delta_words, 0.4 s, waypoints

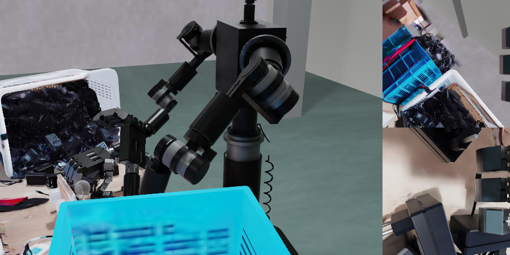R -407 844 1550, -1 99 11, 100 0 6, 38, tips -112 -64 132, -105 -107 132, -81 -126 132, -58 -145 125. L -273 551 1349, -86 34 37, -31 -94 14, 80, tips -112 53 139, -133 143 138, -108 163 138, -83 182 130. Base. Camera 887, 0 34 94, 100 0 0

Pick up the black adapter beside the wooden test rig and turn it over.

R right 1 down 3 near 1 tipaway 0 close 1t500500500i500501500m501501500r500500499 L right 3 up 1 away 3 close 1t500500500i500500500m500500500r500500500 B500500500
